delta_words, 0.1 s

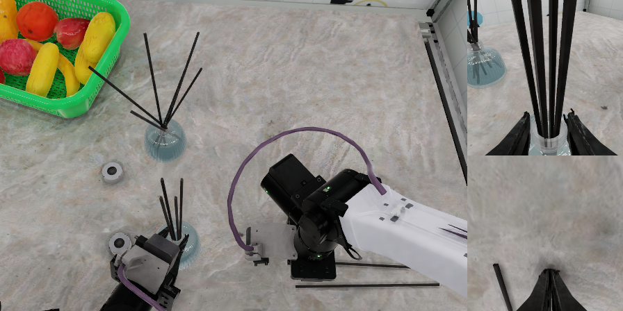R 178 693 161, 5 100 -4, 3 4 100, 3. L -33 634 175, 46 21 86, 88 1 -47, 28. Camera 708, 8 89 45, 100 -9 0

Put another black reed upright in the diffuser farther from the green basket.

R up 42 near 10 tipaway 2 ccw 1 tipleft 3 close 3 L right 0 close 10
